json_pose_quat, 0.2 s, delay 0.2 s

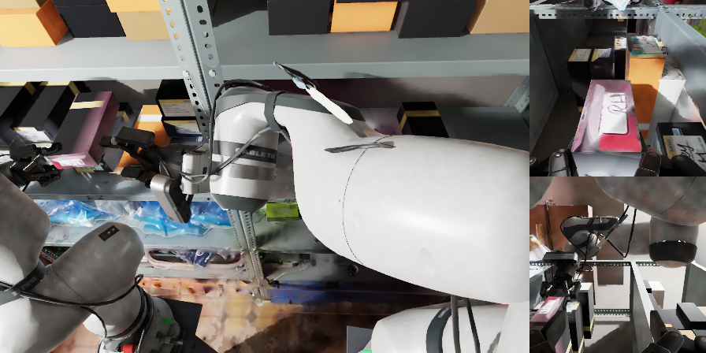R 220 304 344, 2 100 0, 0 0 100, 89. L 357 613 142, 60 -80 0, 0 -1 -100, 58. Camera -114 -64 796, 57 13 -81, 15 -99 -5
{"right": {"position": [0.220, 0.304, 0.344], "rotation": [0.007, 0.009, 0.707, 0.707], "gripper": 0.089}, "left": {"position": [0.357, 0.613, 0.142], "rotation": [0.220, -0.226, 0.668, -0.674], "gripper": 0.058}}

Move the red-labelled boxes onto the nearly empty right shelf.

{"left": {"position": [0.330, 0.581, 0.173], "rotation": [0.239, -0.237, 0.664, -0.667], "gripper": 0.019}}
